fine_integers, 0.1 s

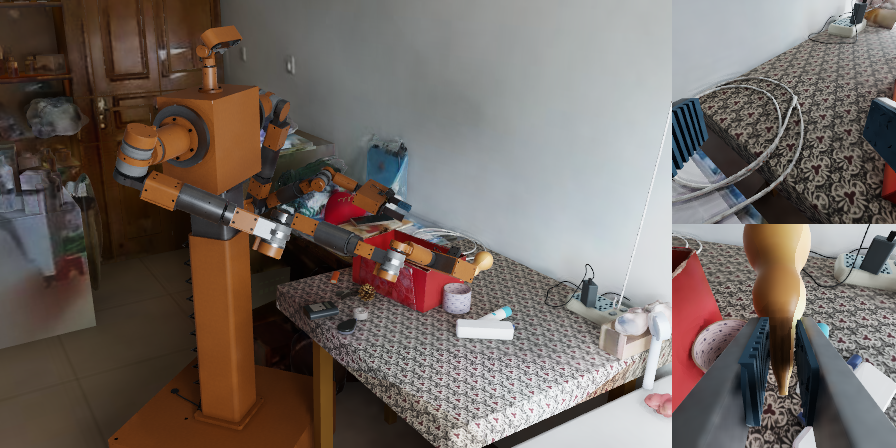R 748 -36 144, 42 76 -50, 89 -46 5, 13. L 470 396 141, 93 1 -37, 1 -100 -2, 88. Camera 995 -1672 873, -33 88 -34, 94 35 0
74802,-3554,14432,-19990,-12593,-11976,1341,46961,39648,14103,-25879,45,-17485,8800

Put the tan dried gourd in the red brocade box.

74323,-3021,18937,-19442,-13316,-12180,0,46961,39648,14103,-25879,45,-17485,8800
